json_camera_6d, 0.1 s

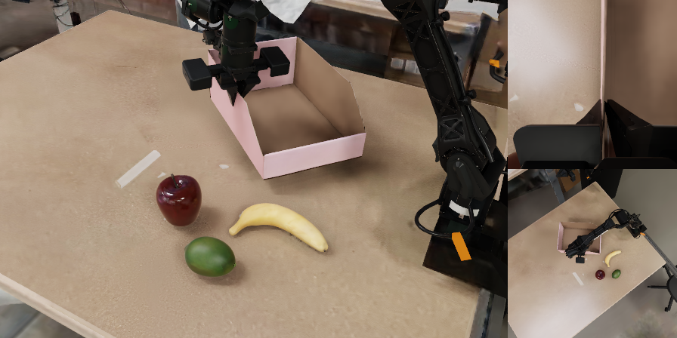R -35 -129 943, -8 67 73, 93 -22 30, 3. Camera 607, 2 -78 -63
{"arm": {"position": [-0.035, -0.129, 0.943], "rotation": [-0.365, -0.704, 0.609, 0.928, -0.221, 0.300], "gripper": 0.003}}

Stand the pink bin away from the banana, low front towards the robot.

{"arm": {"position": [-0.031, -0.130, 0.945], "rotation": [-0.410, -0.696, 0.589, 0.908, -0.255, 0.332], "gripper": 0.000}}
